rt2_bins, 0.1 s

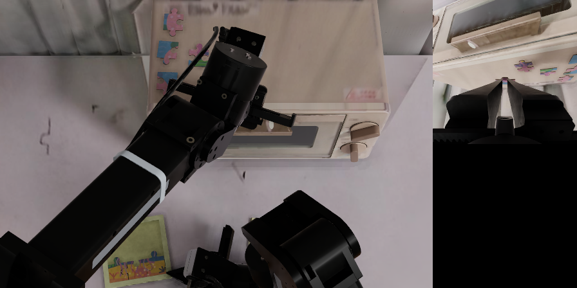R 271 61 12, 23 91 -34, -97 24 0, 0. L 473 -48 247, 63 -26 -73, 38 93 0, 7. Camera 7 3 1112, 41 -1 -91, -3 -100 0

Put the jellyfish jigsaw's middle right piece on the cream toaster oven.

0 128 128 128 128 128 128 255 132 127 125 128 129 132 255
